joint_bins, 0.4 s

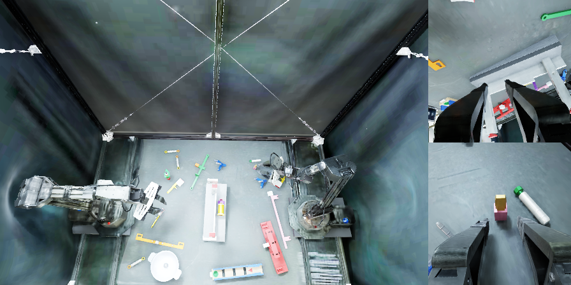R joints -75 14 66 -56 -54 10, 247 -246 22, 34 79 -50, 92 -40 0, 30. L joints 2 -38 50 1 51 -151, 7 214 168, 1 -45 -89, 88 -41 22, 18. Camera -219 19 1244, 45 -2 -89, 1 -100 2

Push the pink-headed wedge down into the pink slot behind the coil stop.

137 136 123 140 128 124 117 128 128 128 128 128 128 74
